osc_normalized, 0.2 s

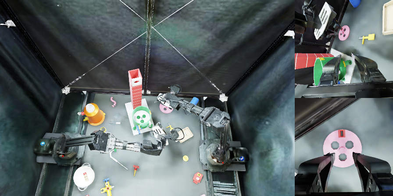R 326 -162 53, 23 -13 -97, -52 -86 0, 34. L 157 -108 99, 82 -14 -55, -54 -48 -69, 34. Camera -207 7 1226, 44 -2 -90, 4 -100 4

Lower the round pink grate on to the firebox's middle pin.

[0.011, -0.011, -0.064, -0.001, 0.009, 0.007, -0.11, 0.001, 0.002, -0.001, 0.000, 0.000, 0.000, -0.10]
